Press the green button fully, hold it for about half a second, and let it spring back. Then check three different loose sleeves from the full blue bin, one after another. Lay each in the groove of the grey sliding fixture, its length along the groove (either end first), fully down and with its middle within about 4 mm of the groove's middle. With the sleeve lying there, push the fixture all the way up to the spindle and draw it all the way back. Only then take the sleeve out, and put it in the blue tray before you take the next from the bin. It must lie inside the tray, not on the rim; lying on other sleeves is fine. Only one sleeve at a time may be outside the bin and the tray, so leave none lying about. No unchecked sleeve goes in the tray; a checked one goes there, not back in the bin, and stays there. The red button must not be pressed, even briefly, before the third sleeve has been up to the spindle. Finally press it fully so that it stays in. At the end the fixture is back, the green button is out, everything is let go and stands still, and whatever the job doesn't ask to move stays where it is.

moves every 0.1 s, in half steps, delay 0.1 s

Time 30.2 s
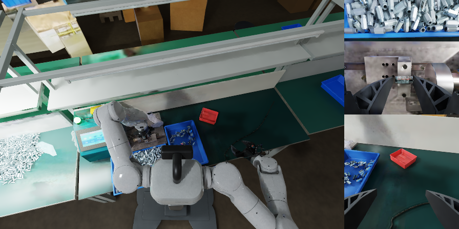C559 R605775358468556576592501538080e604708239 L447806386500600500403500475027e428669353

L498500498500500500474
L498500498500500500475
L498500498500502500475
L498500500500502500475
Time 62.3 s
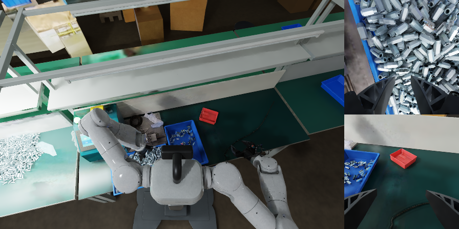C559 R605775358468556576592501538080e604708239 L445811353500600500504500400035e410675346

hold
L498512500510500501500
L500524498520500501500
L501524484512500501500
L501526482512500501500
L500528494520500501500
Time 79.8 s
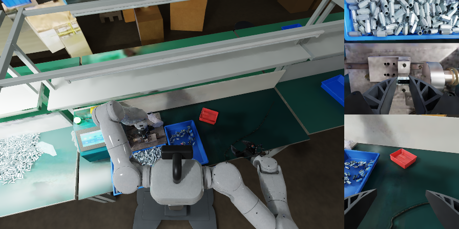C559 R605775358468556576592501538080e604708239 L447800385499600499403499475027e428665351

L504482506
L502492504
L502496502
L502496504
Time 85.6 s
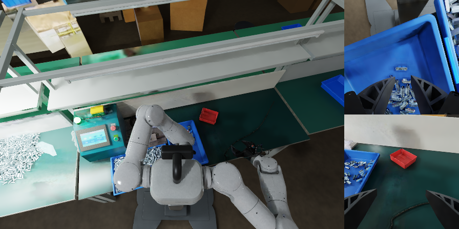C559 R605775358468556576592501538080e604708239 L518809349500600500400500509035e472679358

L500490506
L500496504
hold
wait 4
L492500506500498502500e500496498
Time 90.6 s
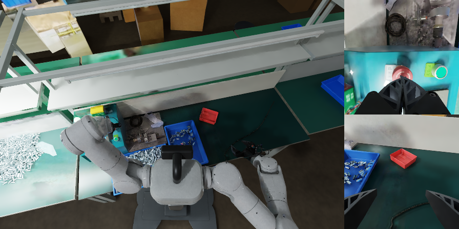C559 R605775358468556576592501538080e604708239 L399761383488589543522545413000e424636313

L502508504
L502506504
L502504502
L502504502
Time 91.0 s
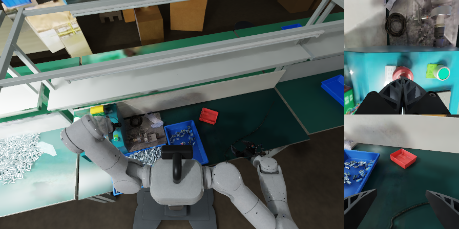C559 R605775358468556576592501538080e604708239 L398762383488589543522545413000e424636314

L502504502
L502504502
L504494494
L507484488
L505478486
L505476486502500500540
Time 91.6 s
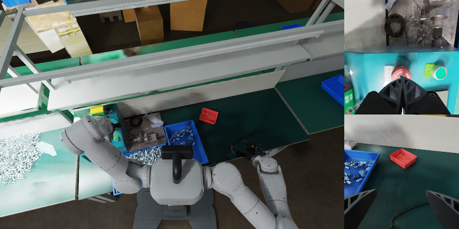C559 R605775358468556576592501538080e604708239 L399760382488589543522545413000e425635312

L505474482502500500540
L505474482500500500540
L505472484500500500540
L505480490500500500538
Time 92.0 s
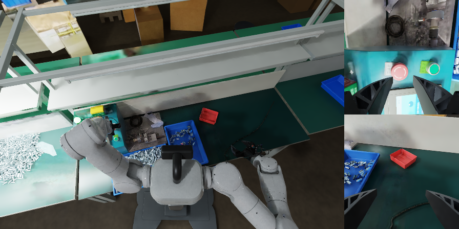C559 R605775358468556576592501538080e604708239 L400756378489589543522545413055e428633307

L503480488502500500525
L505478484500500500509
L505474482
L505472484
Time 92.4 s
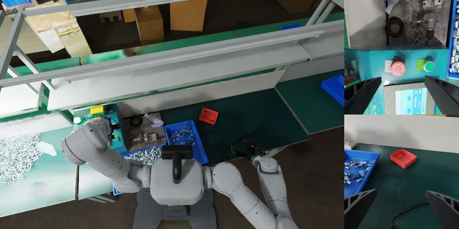C559 R605775358468556576592501538080e604708239 L401752376489590543522545413078e430631302

L503480488
L502490496
hold
hold
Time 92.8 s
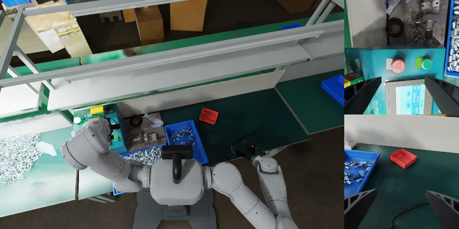C559 R605775358468556576592501538080e604708239 L401749374488589543522545413078e433630299

hold
hold
hold
hold
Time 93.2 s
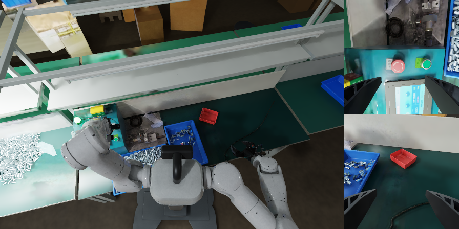C559 R605775358468556576592501538080e604708239 L401749374488589543522545413078e433630299

hold
hold
hold
hold
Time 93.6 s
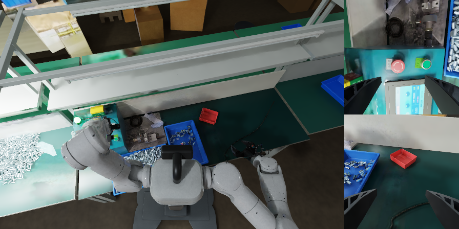C559 R605775358468556576592501538080e604708239 L401749374488589543522545413078e433630299

hold
hold
hold
hold
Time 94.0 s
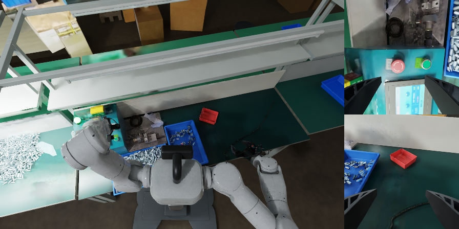C559 R605775358468556576592501538080e604708239 L401749374488589543522545413078e433630299

done
